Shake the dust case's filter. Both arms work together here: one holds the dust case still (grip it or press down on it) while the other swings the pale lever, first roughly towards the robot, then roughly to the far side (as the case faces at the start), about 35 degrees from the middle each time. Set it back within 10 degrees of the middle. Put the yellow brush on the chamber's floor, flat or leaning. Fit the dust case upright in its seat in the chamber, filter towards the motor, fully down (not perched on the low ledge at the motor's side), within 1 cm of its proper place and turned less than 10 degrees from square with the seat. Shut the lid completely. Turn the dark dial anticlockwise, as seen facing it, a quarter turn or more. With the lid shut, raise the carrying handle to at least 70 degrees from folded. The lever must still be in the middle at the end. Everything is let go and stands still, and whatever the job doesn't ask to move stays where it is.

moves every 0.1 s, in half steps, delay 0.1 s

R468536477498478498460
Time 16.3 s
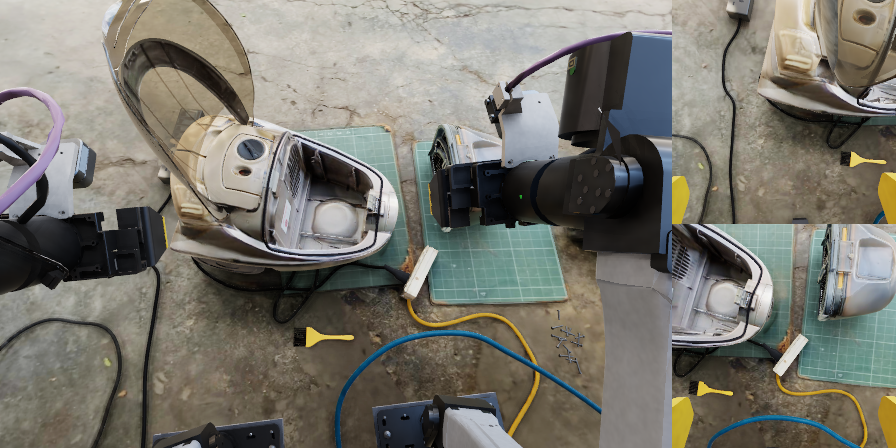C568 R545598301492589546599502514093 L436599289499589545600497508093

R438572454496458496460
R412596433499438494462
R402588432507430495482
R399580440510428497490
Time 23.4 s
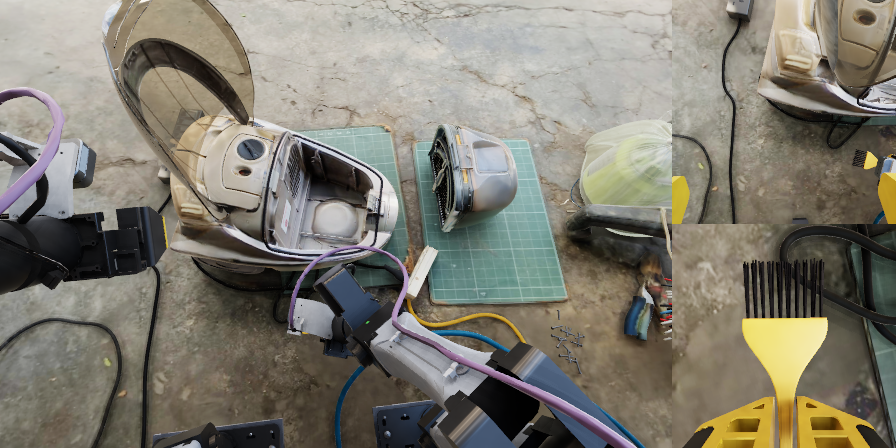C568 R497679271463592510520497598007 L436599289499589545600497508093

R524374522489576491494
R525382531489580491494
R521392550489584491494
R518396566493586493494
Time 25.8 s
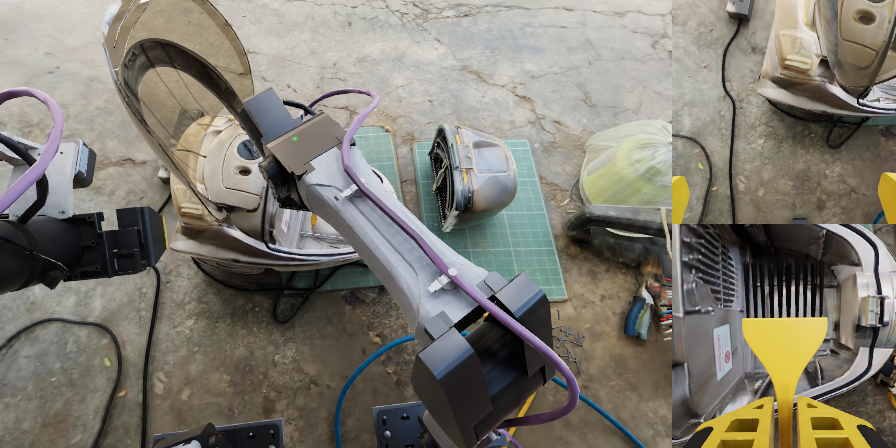C568 R493637318506594532599498486007 L436599289499589545600497508093

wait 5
R503526508
R508554519502500502493
R510560521
R509574531
R502580542504498504493
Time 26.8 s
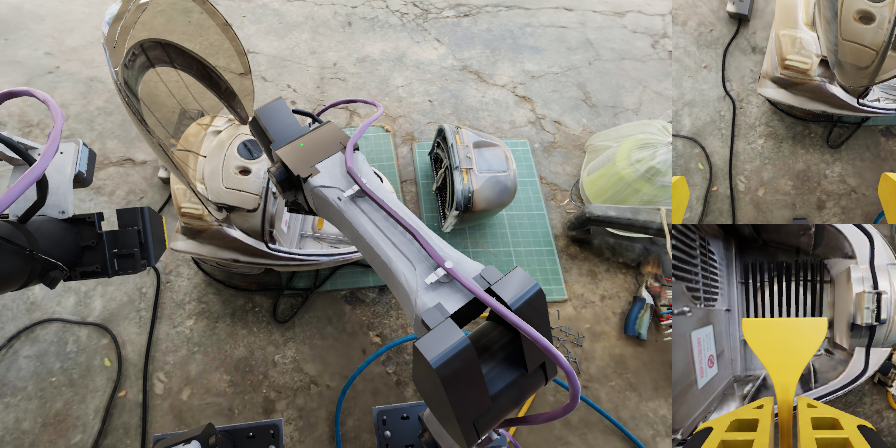C568 R496642319508595531599497484007 L436599289499589545600497508093

R498580538
R499596536
R497610534498496500493
R495598526
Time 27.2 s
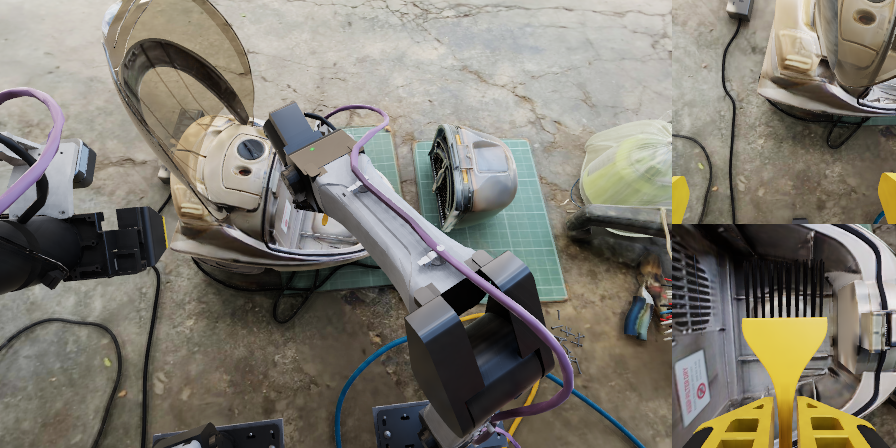C568 R498649323507594533598499482007 L436599289499589545600497508093

R496604522498494502493
R494608522500494502493
R494592518498494502493
R493602513498494502493
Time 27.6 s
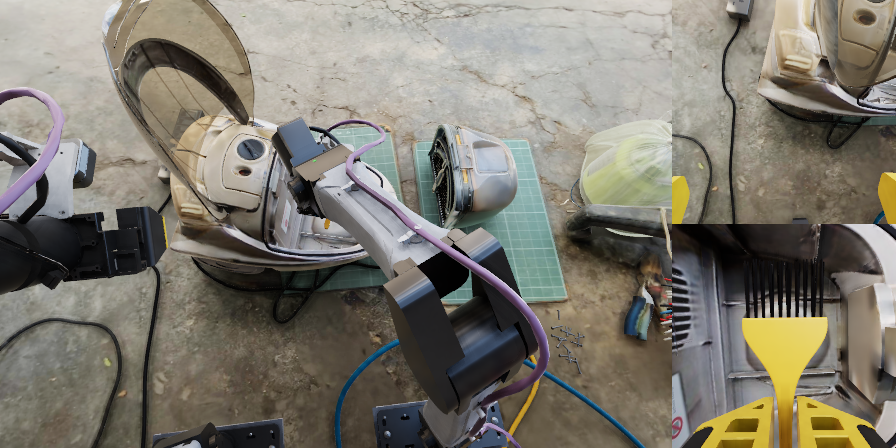C568 R499660325508594533598498481007 L436599289499589545600497508093

R493608511498494502493
R493594507498494502493
R495598506496494502493
R495592506498494502493
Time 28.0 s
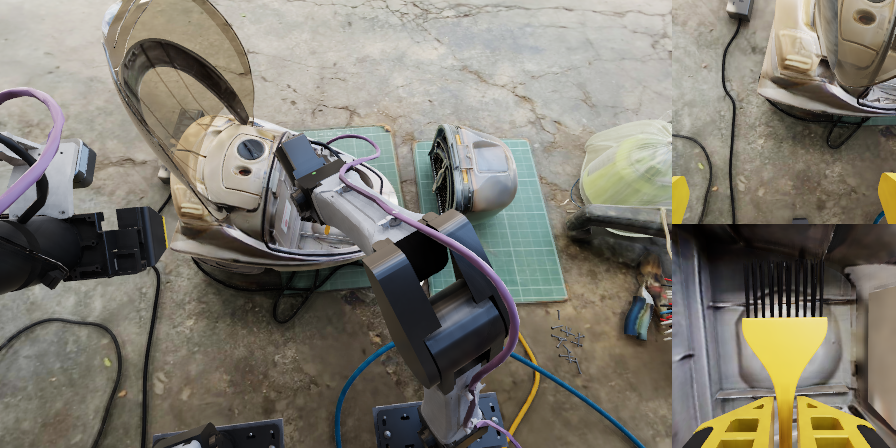C568 R498671326508594533598498481007 L436599289499589545600497508093

R495592506498494502493
R498580502496494502493
R498574500496494502493
R498566500498494502493
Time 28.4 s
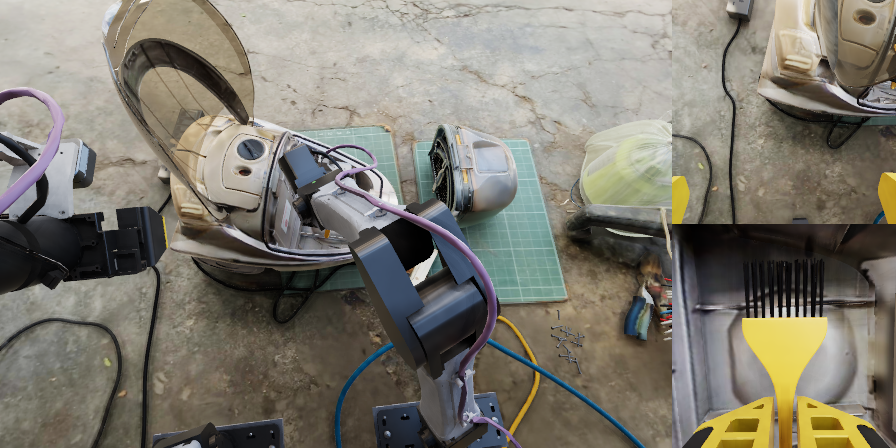C568 R498678328508594533598498481007 L436599289499589545600497508093

R498570496496494502493
R501570492494494499493
R501568492494494499493
R501558492494494499493
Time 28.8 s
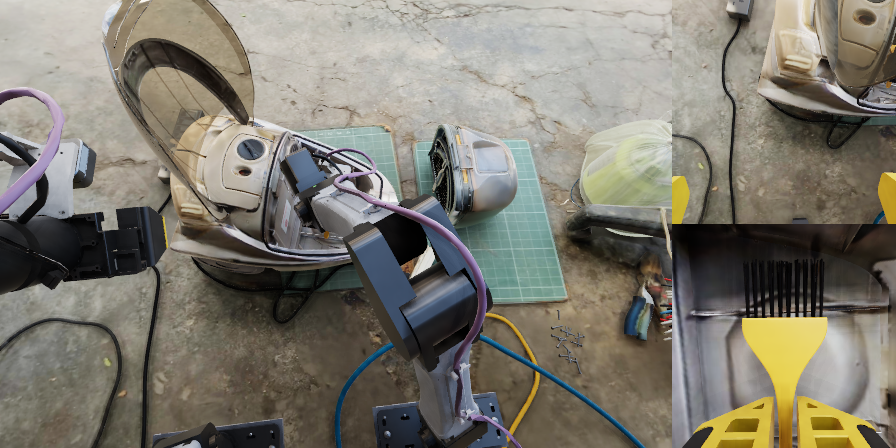C568 R498682329507594535598499481007 L436599289499589545600497508093

R501558490494494499493
R503558488494494499493
R503564488494494499493
R503562486492494499493
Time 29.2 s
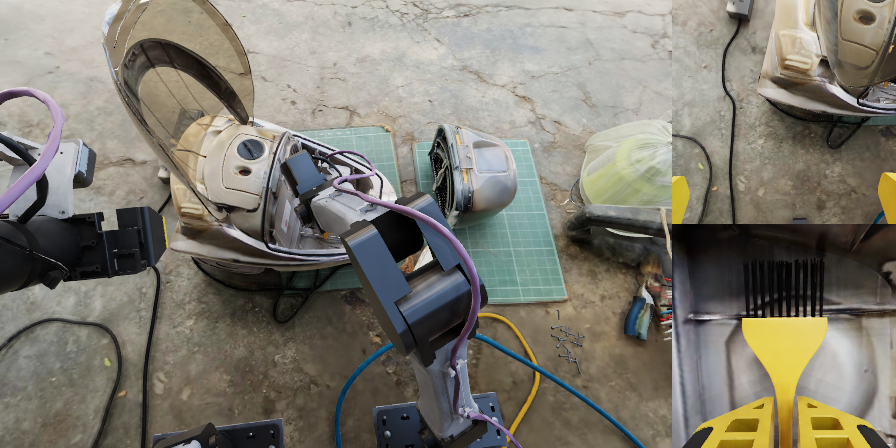C568 R498684329507593535598500481007 L436599289499589545600497508093

R503556486492494499493
R503548486492494499493
R503544488494494499493
R503544486492494499493
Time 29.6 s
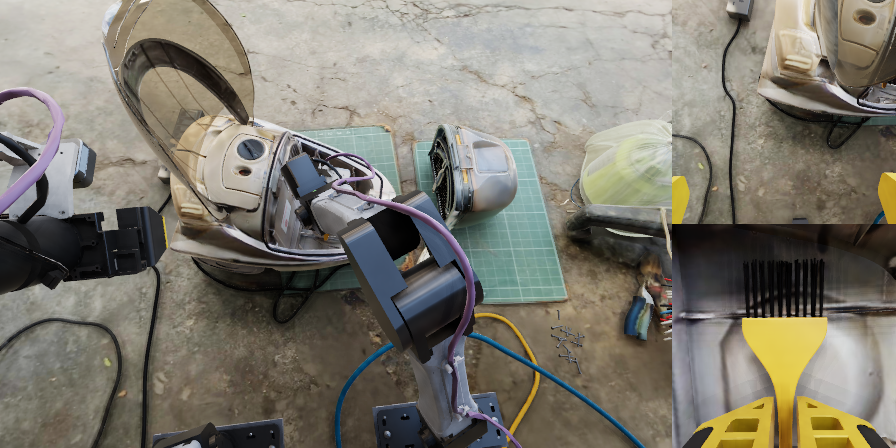C568 R498686329507593535598500481007 L436599289499589545600497508093

R503544486492494499493
R503540486492494499493
R501524490496496500493
R498508498
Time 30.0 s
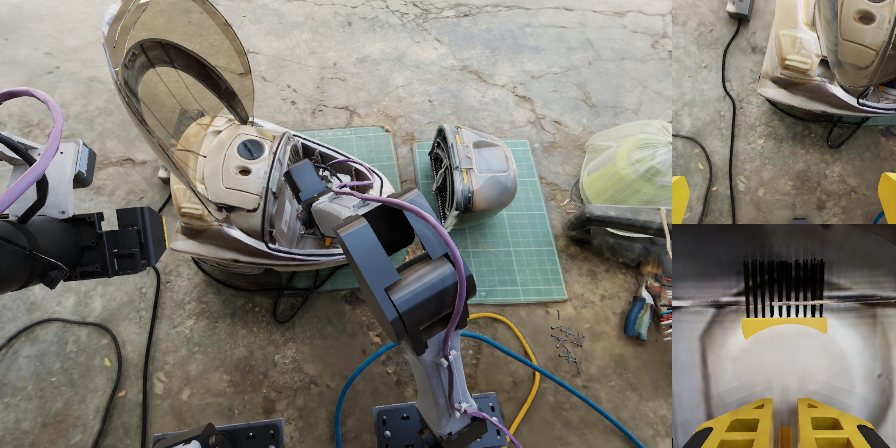C568 R498691327507594532599498483007 L436599289499589545600497508093

R496500502
hold
hold
R500500498498500500514
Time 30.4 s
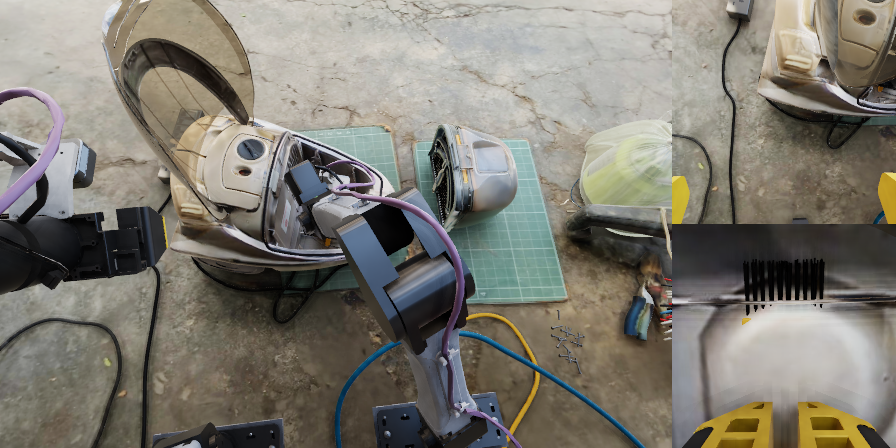C568 R498691328506594533599499484007 L436599289499589545600497508093

R500500498498500500513
R500500498498500500511
hold
hold
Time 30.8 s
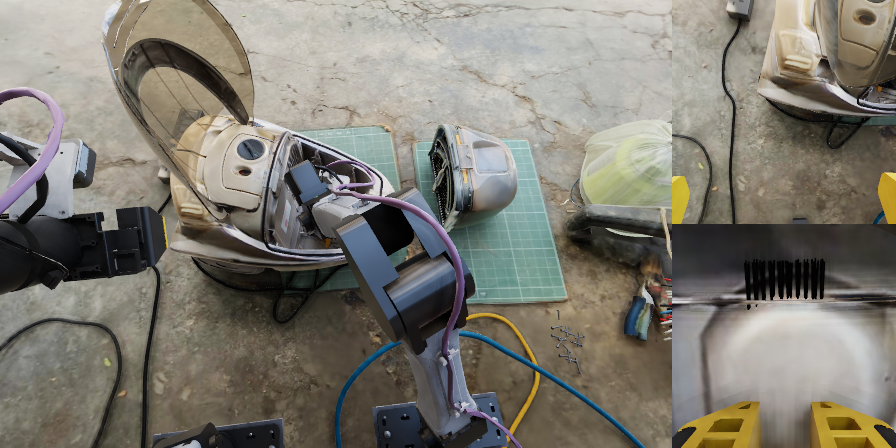C568 R498691327506594533599499484019 L436599289499589545600497508093

hold
R502476498
R502450498
R500408500
R496364504
R489314511510500505500
R489290511512500505500
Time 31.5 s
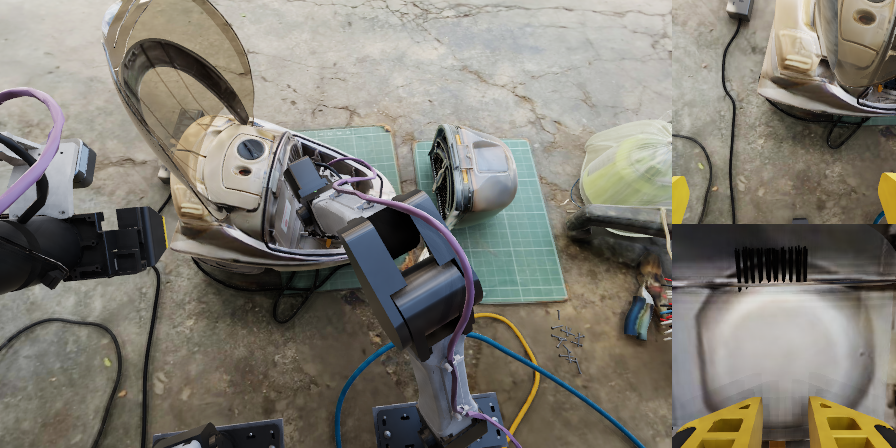C568 R499684326508595529599497484019 L436599289499589545600497508093

R494292497506500503500
R504306484
R530332477498500498500
R555350475498498496500
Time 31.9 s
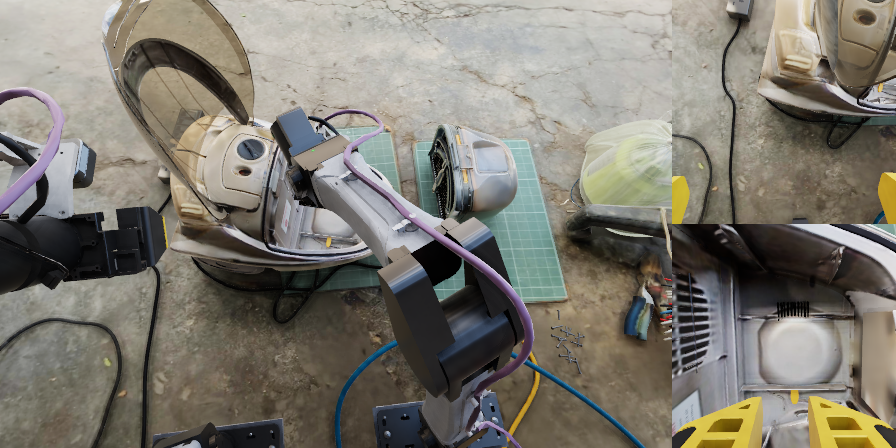C568 R497656330505594535599501484019 L436599289499589545600497508093

R594380481502492496500
R625396496510490497500
R646414506514486497500
R650432507516480498500
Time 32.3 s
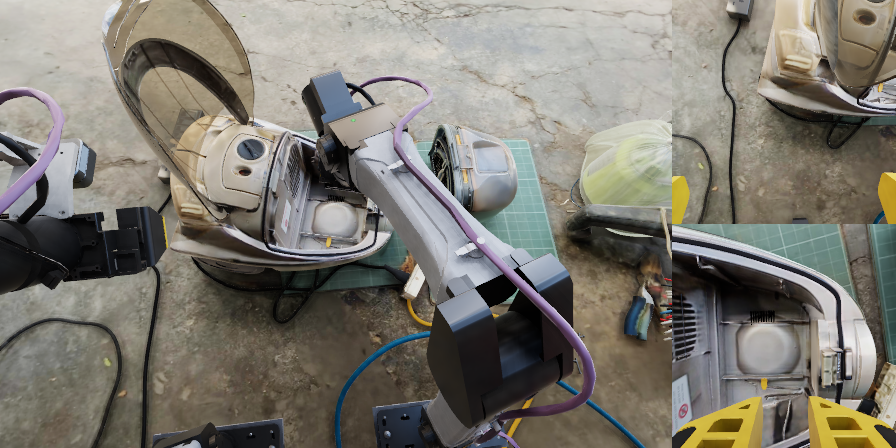C568 R511640330506593536599500484019 L436599289499589545600497508093

R644452510518474498500
R639462518520472500500
R634466529526470501500
R631466539532468501500
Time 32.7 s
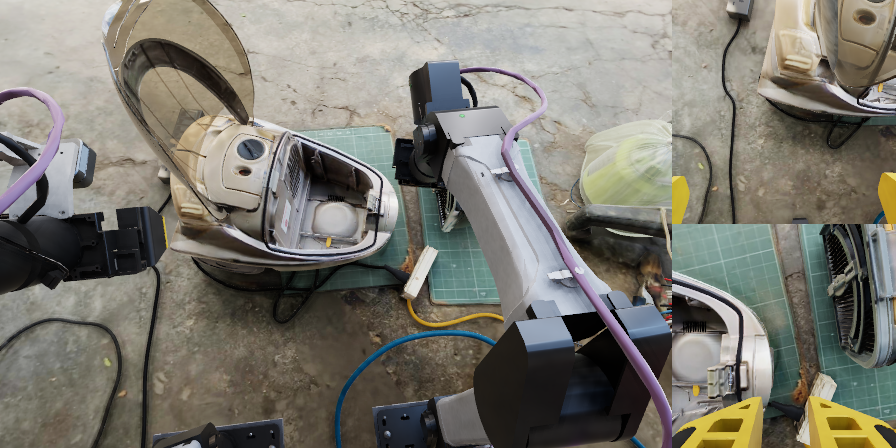C568 R539638330506593537599498488019 L436599289499589545600497508093

R631468541534468499500
R630466545536466498500
R579466540532472497500
R527472535524476498500
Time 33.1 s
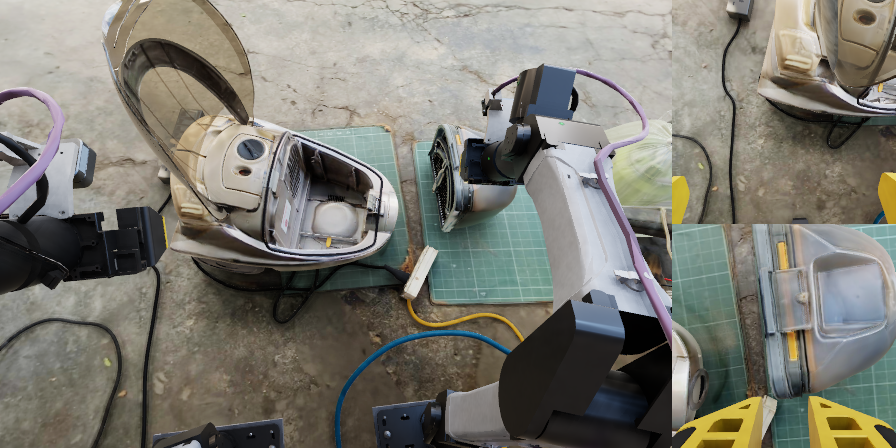C568 R564638332502589545600500495019 L436599289499589545600497508093

R489476531518480500500
R479480526514484501500
R484480525512490499500
R488480523512492499500
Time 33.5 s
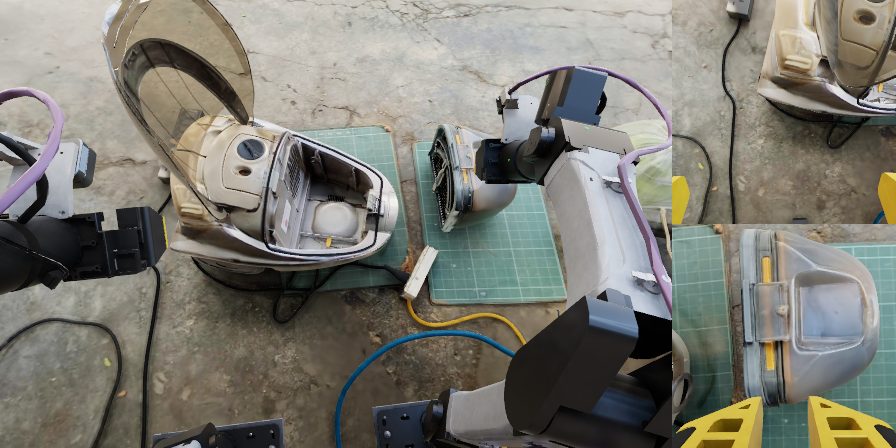C568 R567637334499588548600500501019 L436599289499589545600497508093

R490482521512494499500
R492484515508496501500
R497488510
R500492504
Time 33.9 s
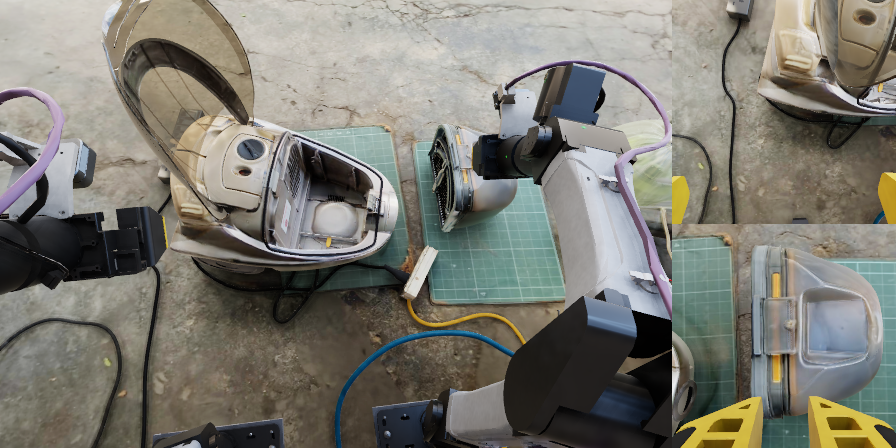C568 R566636336498586552600500504019 L436599289499589545600497508093

R500492504
R502492502
R502492502
R502496500
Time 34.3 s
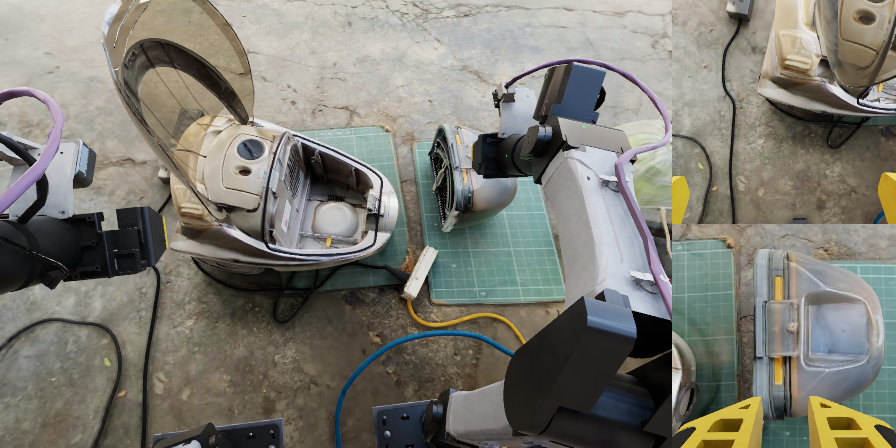C568 R566635336497585552600500505019 L436599289499589545600497508093

hold
hold
hold
R499518510500500500540
R496534522500500500540
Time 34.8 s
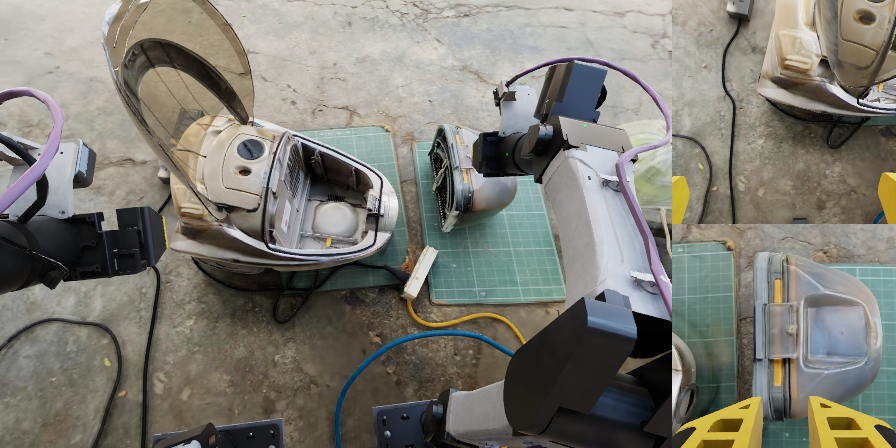C568 R566635337497585553600500505029 L436599289499589545600497508093

R495550534500500500531
R492562537498502500511
R494566538498504500506
R499562536
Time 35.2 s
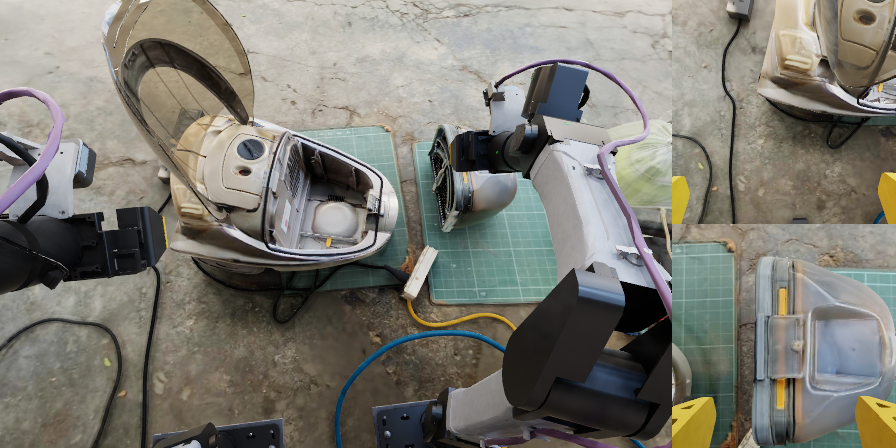C568 R564642342496585552600500508069 L436599289499589545600497508093

R503560532500506500500
R505560529500508498500
R506558525500508498500
R504556520500508498500
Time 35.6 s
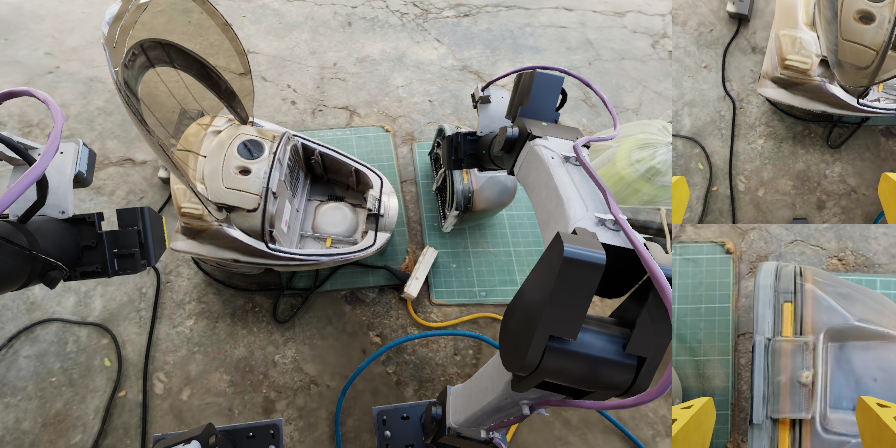C568 R563649347495585553600500508069 L436599289499589545600497508093

R505548511498508500500
R508546503496510500500
R508546499496510500500
R506548497494508499500
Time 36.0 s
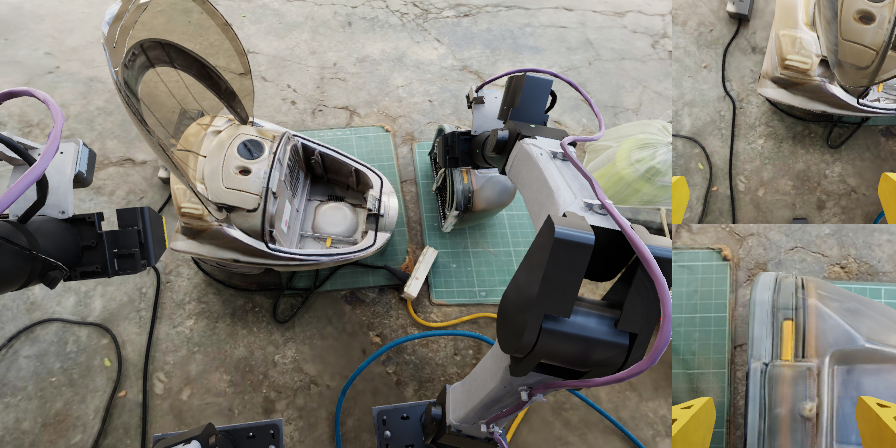C568 R563653351495584555600500508069 L436599289499589545600497508093

R505548492494508499500
R503550488492508499500
R503548486492508499500
R504544484492508499500
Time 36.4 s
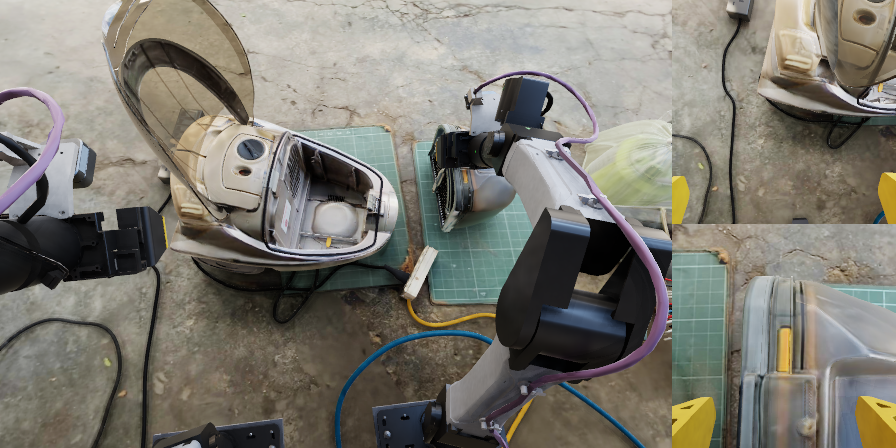C568 R563655352496583556600500508069 L436599289499589545600497508093

R506548482492508499500
R506550482492508499500
R506548482490508499500
R506542482490508499500
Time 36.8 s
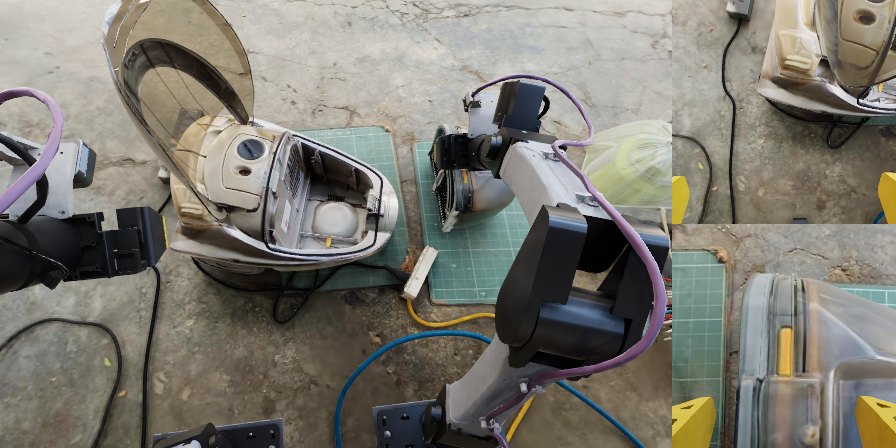C568 R563657352496583556600500508069 L436599289499589545600497508093

R506536482490508499500
R506532482492508499500
R506532482492508499500
R504532482492508499500
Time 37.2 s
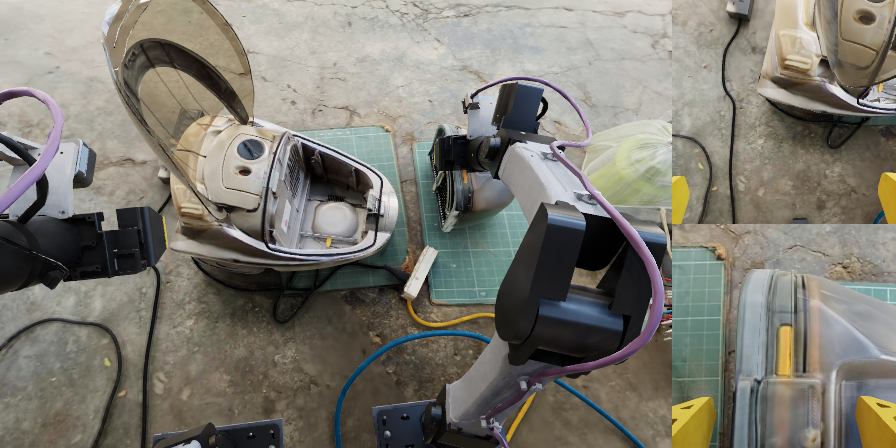C568 R563658352496583556600500508069 L436599289499589545600497508093

R504530484492508501500
R503520490494506501500
R501516492
R501516490
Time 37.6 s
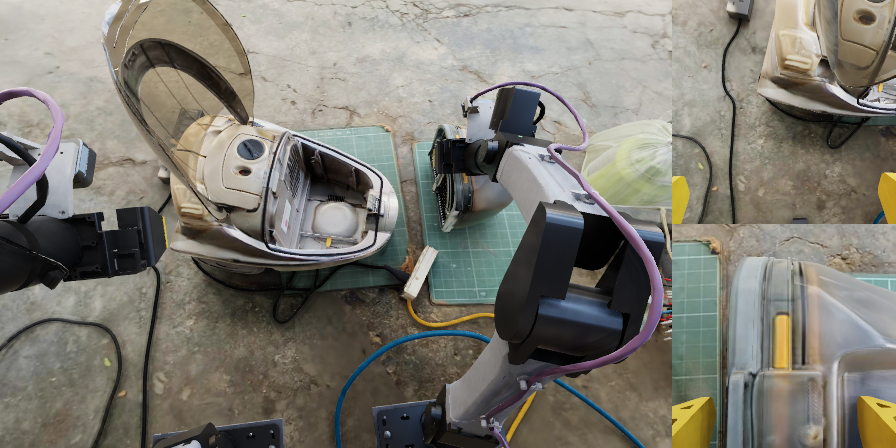C568 R564660351497584554600500506069 L436599289499589545600497508093

R501516490
R501516490496502500460 L525508494509512493460
R501516490496500500460 L549514489519524488460
R495516489494498503460 L572516485528534481463
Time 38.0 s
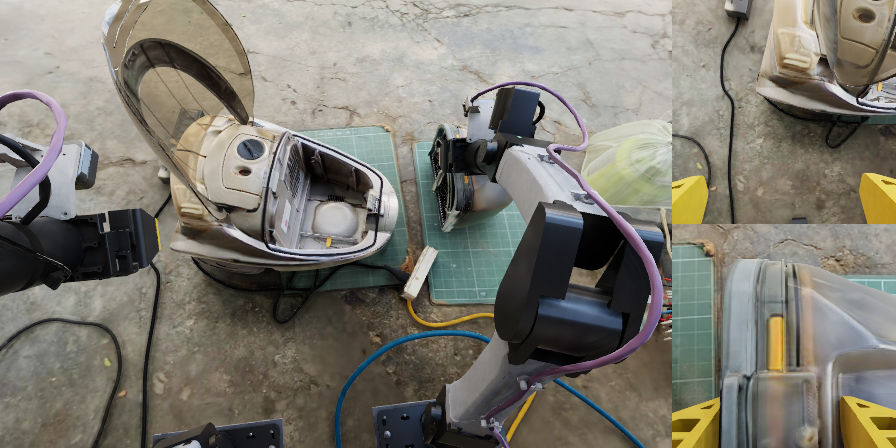C568 R564660352499583555600498504049 L437601288501589545600496506064

R497516486491500505460 L581502490540540480482
R499516486491500505460 L585494498544544478491
R499516486491500505460 L588498503545548476500
R499500486491500505490 L590498503545550476500
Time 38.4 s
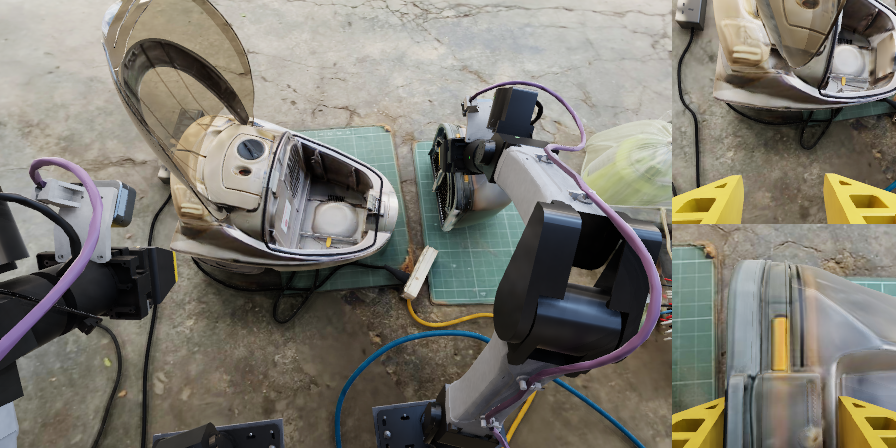C568 R564660352500583556600497505048 L448606283517583554599486491037

R497484486493500505490 L592498503545550476500
R494462481494498503490 L595494499547550476500
R492438477494496503490 L595490499548548477500
R487412467494494503490 L590490501547546476500
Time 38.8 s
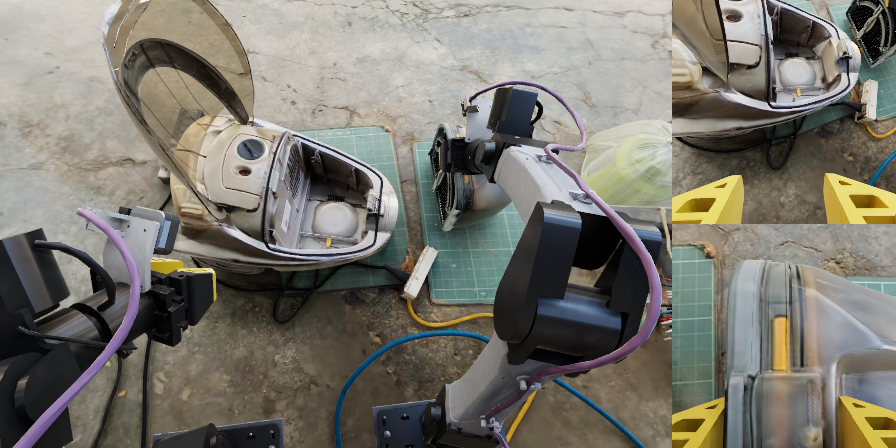C568 R564659352499583555600497505048 L460610281538571560592478468037

R486386456496494504490 L586488502547544476500
R486382460500494502490 L566482506538536482500
R486360462508492501490 L565482512536534481500
R488338475516490500490 L571484517538534480500
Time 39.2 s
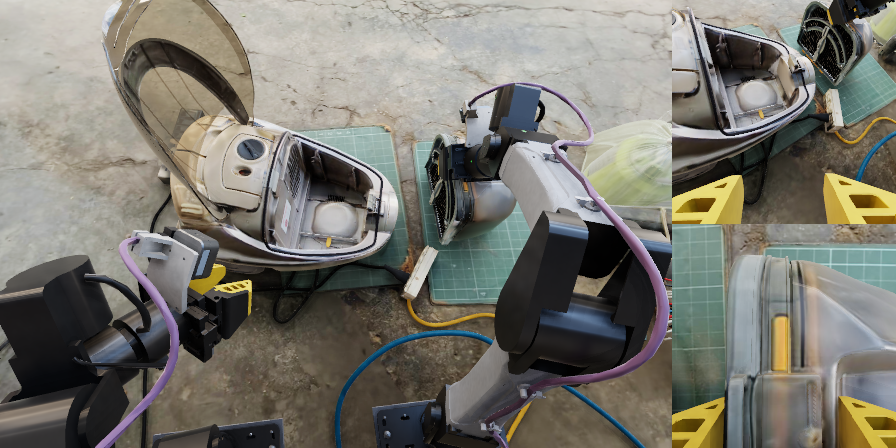C568 R561658343495590543600502506048 L472613280556556561582476447037

R494342495524492496490 L557486514530528483500
R500350516531492493490 L535478509523516488500
R503354526535492493490 L523466510523512490500
R501342514537488492490 L545482516525518486500
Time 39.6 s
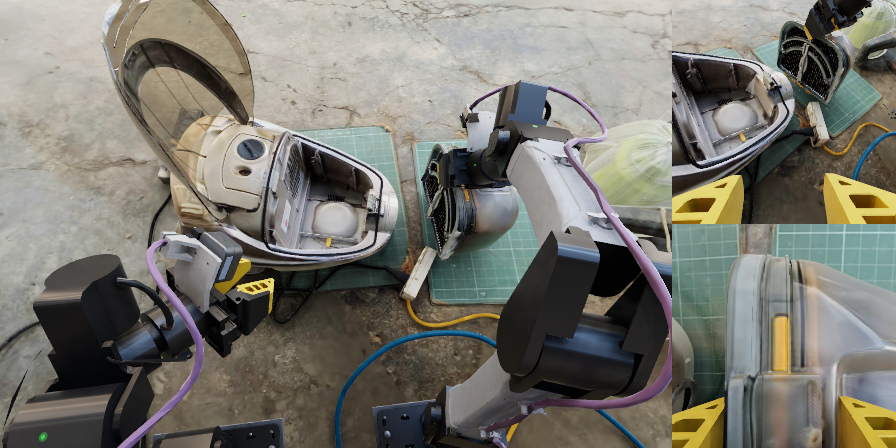C568 R560654337493592538600505507048 L478614281564548560575477438037

R500344518537488492490 L543490510519518488500
R504348522539490490490 L533488507515514489500
R507360531539492490490 L513474507515506491500
R502350516539488490490 L535484515519514488500
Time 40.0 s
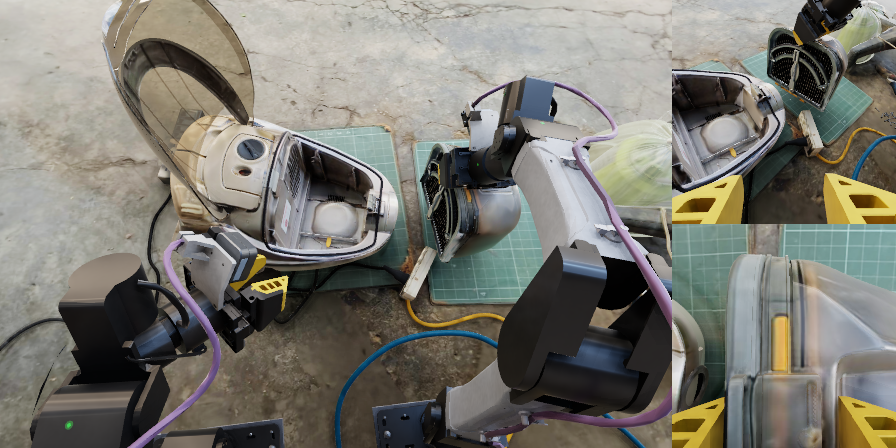C568 R558649335491592538599506508048 L482615283569543558571478433037

R502354516537488490490 L533490511515514489500
R504354520539488490490 L529492507513514491500
R506358525539490490490 L521482508515510491500
R499348508539486490490 L540494520519516488500
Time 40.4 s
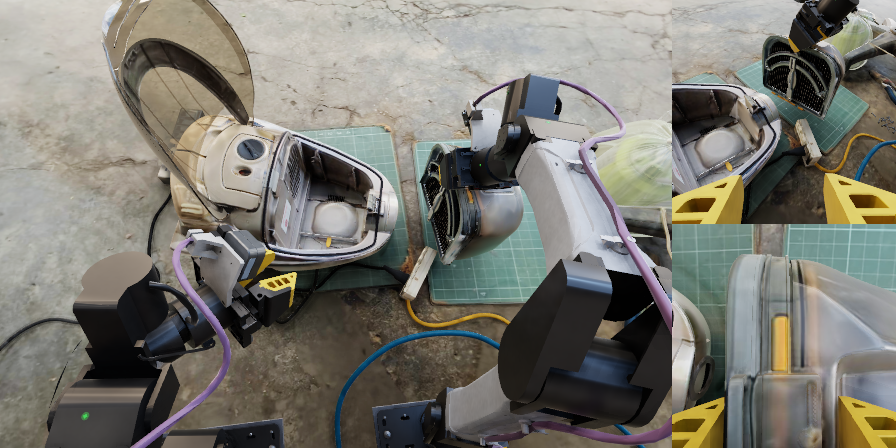C568 R558646333491592537599506510048 L485615284572539558568479429037

R499352508539488490490 L538498518515516489500
R501356512539488490490 L531490513513514491500
R498350500539486492490 L538488524519516488500
R496358496537486492490 L546490523521518486500
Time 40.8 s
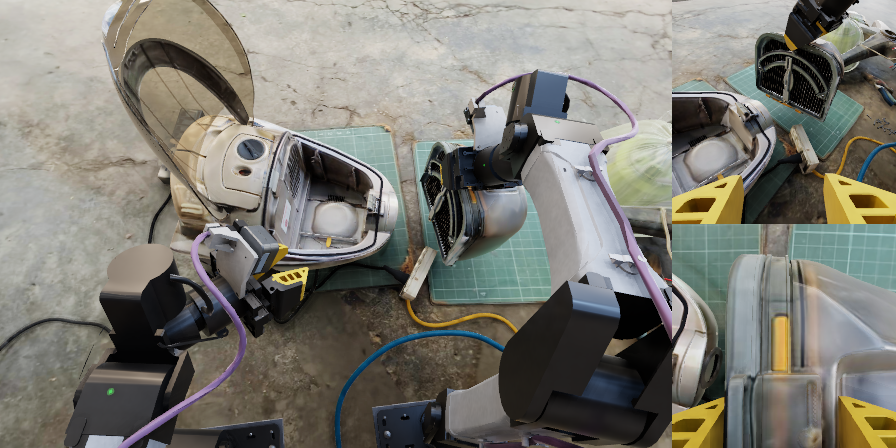C568 R557642331490592538599506512048 L489618287576536555564479426037

R490346479535484491490 L563500532524524484500
R495354489537486492490 L546488527521516488500
R492354481537484492490 L551486533525518486500
R492358481535482491490 L551480533528518485500
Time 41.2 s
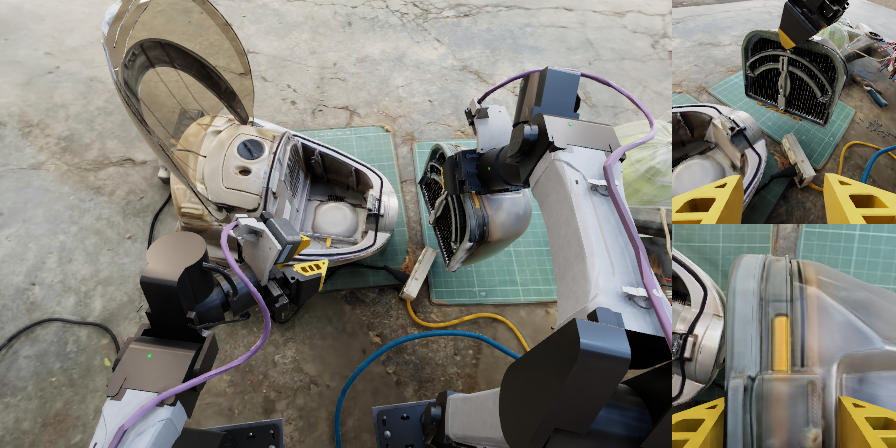C568 R555636326488592538599506515048 L496622291581531550557480420037

R489352469535482491490 L564492542528522483500
R486346460535480491490 L570500545528526481500
R490356475537484492490 L553484529528520483500
R492362479537484494490 L546474525530518485500
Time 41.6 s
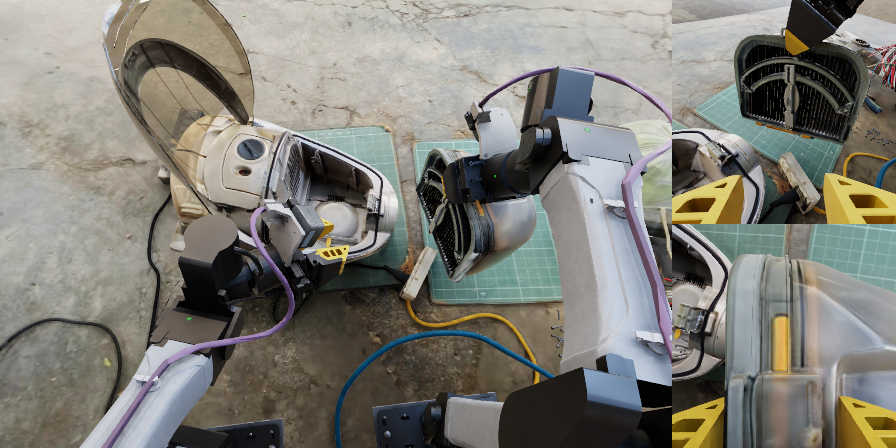C568 R553629320486592537598507520048 L505627298587524544548481415037

R497380494537488494490 L552468527534520483500
R500392500535488493490 L565484536532524481500
R501396506535490491490 L566488541530524483500
R503396510537492492490 L549466531530518483500
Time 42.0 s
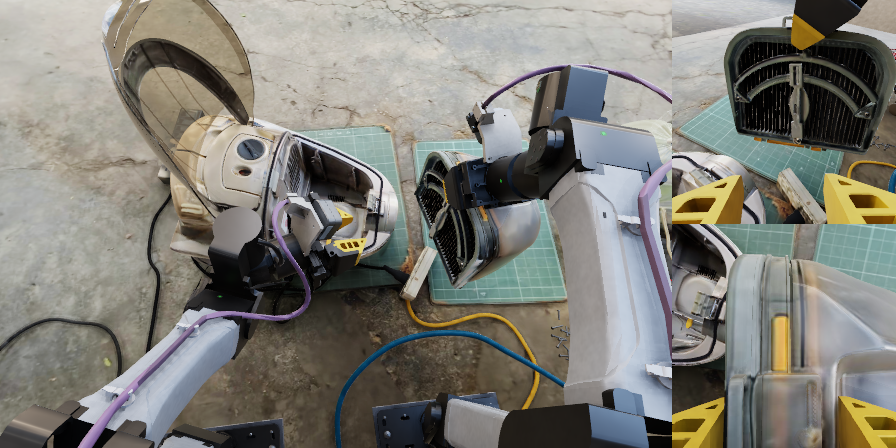C568 R552626316484592536597508523048 L513633303591517537539484410037

R505396513539492492490 L542450524532516483500
R505396515539492492490 L538454522530516485500
R503402514537494492490 L538470520523516486500
R501422512529494493490 L534480517519514488500
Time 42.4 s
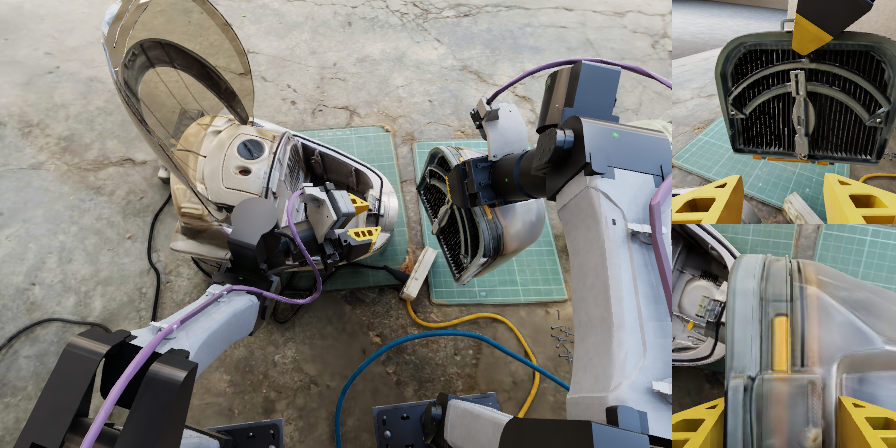C568 R552621317484590542597505525048 L517631307594510534534490407037

R499454508518496496490 L531478511517514490500
R499484506508498499490 L527476511517512492500
R501502506 L525476508517512492500
R501504506 L525480508515510491500
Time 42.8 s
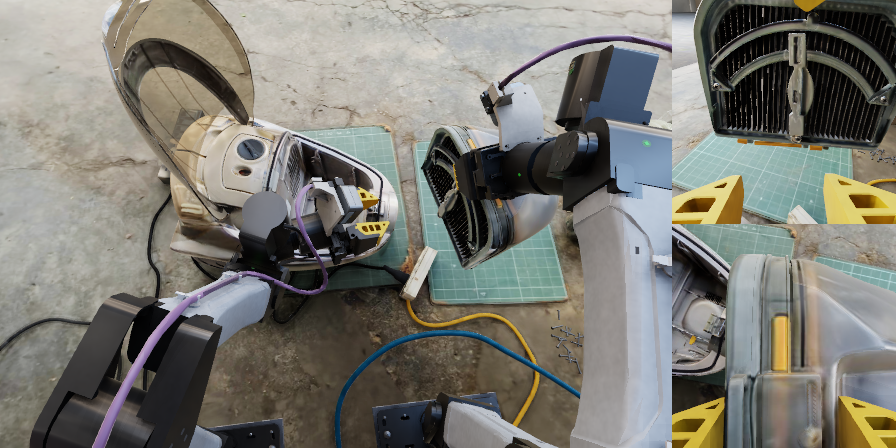C568 R552613317485585550596501527048 L521631309595505530530494405037

R503504506 L525486508513510493500
R503504506 L522486506511510493500
R503504506 L516482504509508495500
R501504506 L512482501509506495500
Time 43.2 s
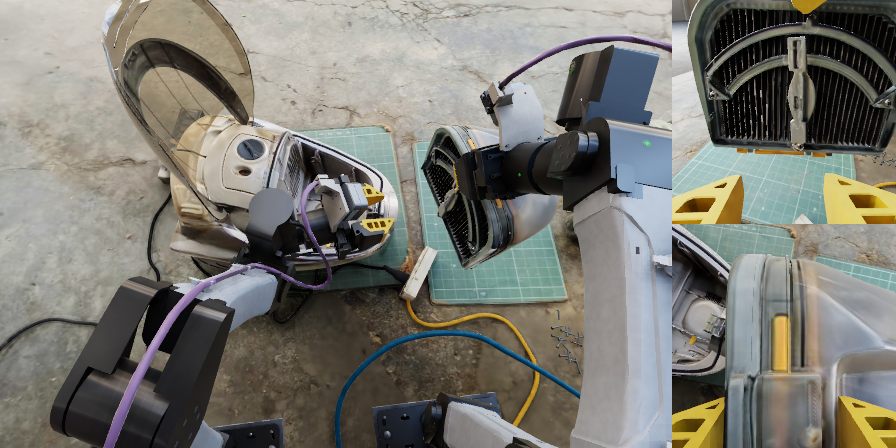C568 R552613317485585550596501527048 L523632310596504528528495404037

R501504506 L510482499509506495500
R502504504 L510484501509506495500
R502506504 L510486499506506497500
R500506502 L508488499504504496500
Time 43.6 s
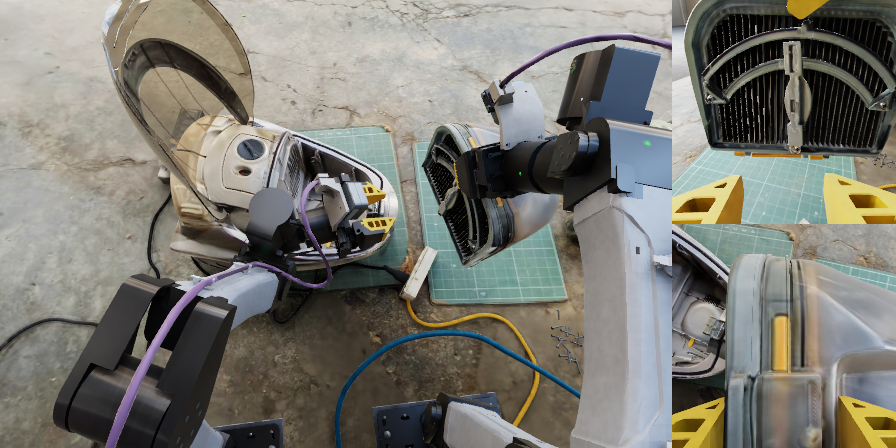C568 R552612318485585551596500527048 L523631311596502527527497404037

R500508500 L506492499
R500508500 L502496500
R500508498
R500508498
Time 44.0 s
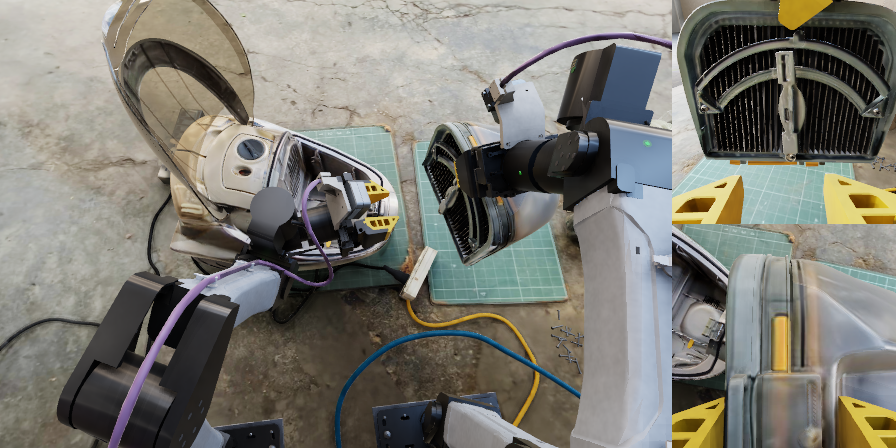C568 R552612318486584552596500527048 L524629310597500525525498403037

R500508498
R500506498
hold
hold
